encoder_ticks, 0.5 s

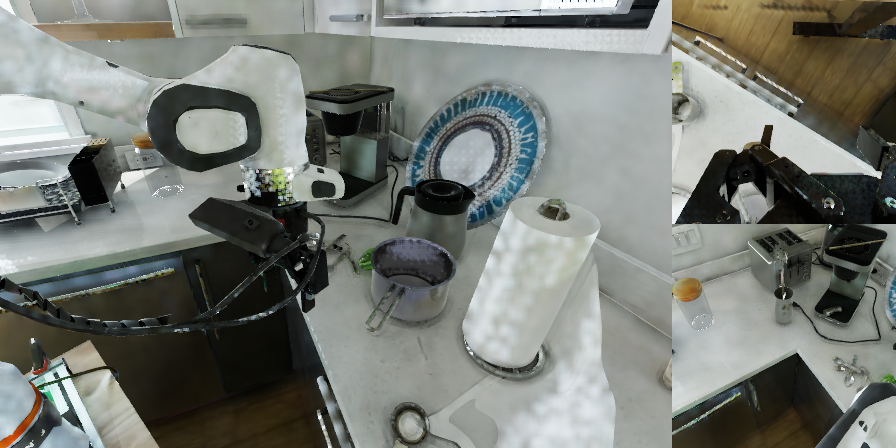R joints -11 -17 -18 -134 -13 116 -25, 377 -247 158, -9 -9 -99, -5 99 -9, 80. Camera 147 -557 527, 63 57 -53, 66 -75 -1
1925,1855,1846,522,1897,3365,1763,80

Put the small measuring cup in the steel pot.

1902,1984,1758,598,1960,3441,1578,80
